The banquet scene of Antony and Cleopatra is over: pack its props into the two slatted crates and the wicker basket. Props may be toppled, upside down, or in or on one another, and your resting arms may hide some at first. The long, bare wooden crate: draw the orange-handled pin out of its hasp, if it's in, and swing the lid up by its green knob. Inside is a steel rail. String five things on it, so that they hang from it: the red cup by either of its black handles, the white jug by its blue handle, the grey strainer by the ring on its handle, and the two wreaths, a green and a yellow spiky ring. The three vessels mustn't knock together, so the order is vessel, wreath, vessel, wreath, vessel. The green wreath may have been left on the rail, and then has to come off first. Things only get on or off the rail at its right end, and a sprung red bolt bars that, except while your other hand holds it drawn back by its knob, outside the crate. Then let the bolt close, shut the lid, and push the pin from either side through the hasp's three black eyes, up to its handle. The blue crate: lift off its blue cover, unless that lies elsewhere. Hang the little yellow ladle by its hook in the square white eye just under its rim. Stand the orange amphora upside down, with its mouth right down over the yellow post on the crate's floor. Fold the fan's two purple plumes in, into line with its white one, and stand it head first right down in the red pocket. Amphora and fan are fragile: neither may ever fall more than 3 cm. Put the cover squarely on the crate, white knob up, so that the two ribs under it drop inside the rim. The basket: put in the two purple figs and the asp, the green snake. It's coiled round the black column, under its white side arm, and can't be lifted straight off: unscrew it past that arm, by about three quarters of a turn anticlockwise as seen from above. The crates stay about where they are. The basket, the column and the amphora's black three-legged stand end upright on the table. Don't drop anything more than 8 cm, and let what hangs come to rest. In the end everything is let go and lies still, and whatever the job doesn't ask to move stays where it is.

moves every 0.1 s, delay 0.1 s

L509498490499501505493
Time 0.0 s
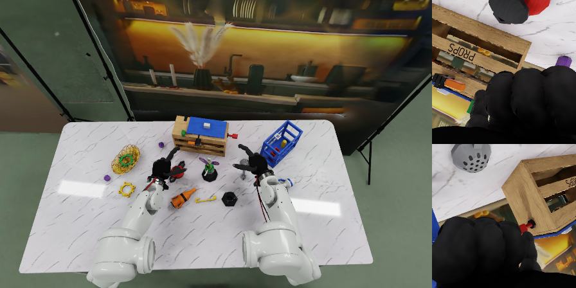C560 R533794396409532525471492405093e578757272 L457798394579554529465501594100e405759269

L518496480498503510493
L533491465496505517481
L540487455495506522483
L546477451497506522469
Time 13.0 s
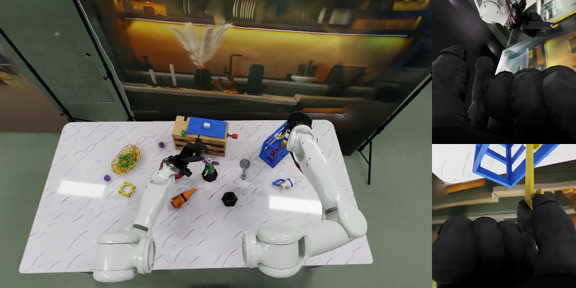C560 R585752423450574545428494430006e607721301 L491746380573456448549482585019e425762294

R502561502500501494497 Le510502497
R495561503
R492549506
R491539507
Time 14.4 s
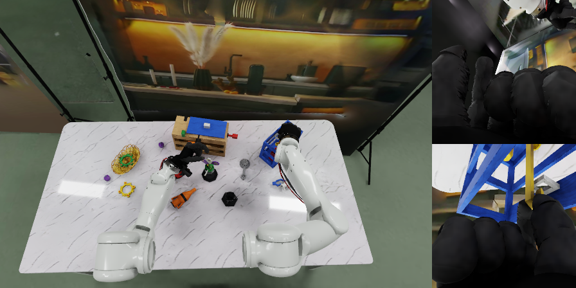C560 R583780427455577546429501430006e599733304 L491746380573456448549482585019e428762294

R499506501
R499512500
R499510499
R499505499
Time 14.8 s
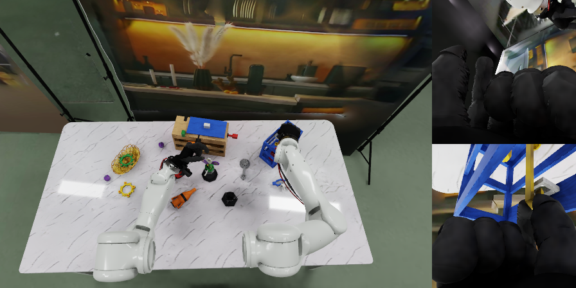C560 R583782427455577546428501430006e598734304 L491746380573456448549482585019e428762294

R499502500
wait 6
R500500500500500500519 L500506503503498509500
R500500500500500500519 L500512507507496518500
R502487498500500500512 L496513510509495523500
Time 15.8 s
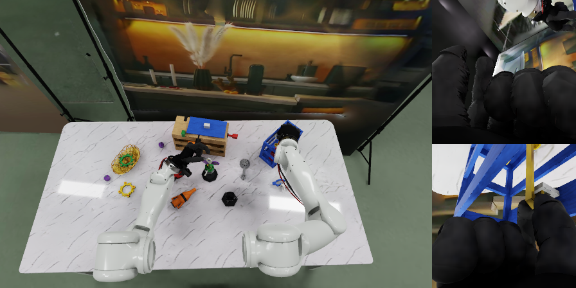C560 R583783427455577546429500430018e599734304 L492749381580468448550485586019e426762294

R504474495 L497513511510495525500
R507464495 L497513511511495526500
R507462495 L497513510511495526500
R504476498 L497512510511494526500
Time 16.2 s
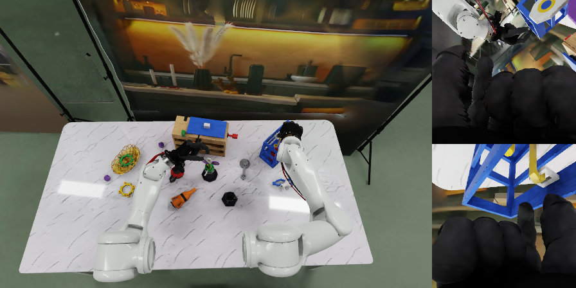C560 R584772425455577545429500430019e601730303 L491757385588508453548493588019e421761295

R502490500 L498512510511495526500
L498512509511495526500
L499513508511495526500
L501511507510496524500
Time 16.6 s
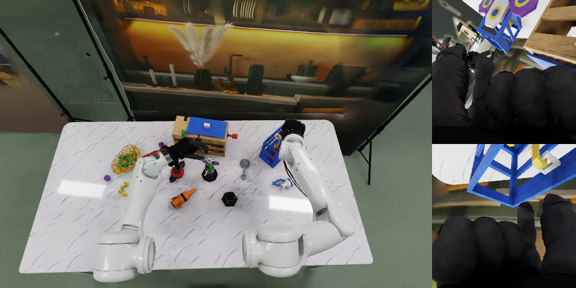C560 R585770425455577546429501430019e603729302 L490764389580549464542498591019e417760295

L502510506509497521500
L502504503505499512500
L501499500501501503500
hold
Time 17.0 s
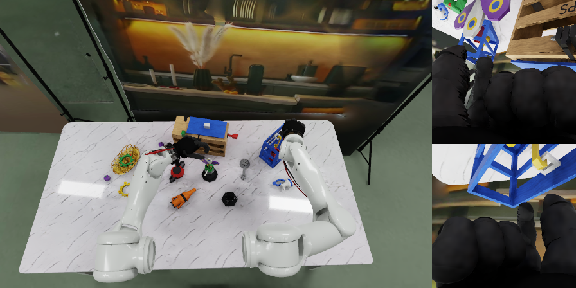C560 R585770425455577546429500430019e603728302 L491767391570565470540500592019e416760296

hold
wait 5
L508511497
L515522494
L517524491
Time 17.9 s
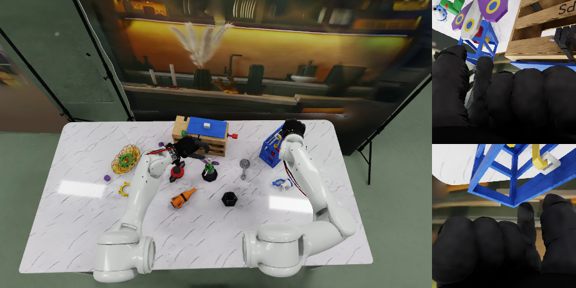C560 R585770425455577546429500430019e603728302 L493770390570566471540499592019e416760295

L514521492
L508511495
L504504497
L501500500500499499478
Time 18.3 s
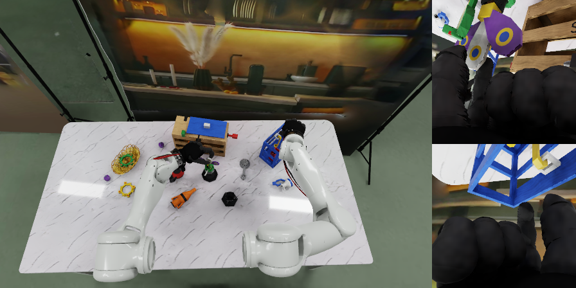C560 R585770425455577546429500430019e603728302 L496776388569565470540500592019e418761293

L501500500501499499478
hold
hold
hold
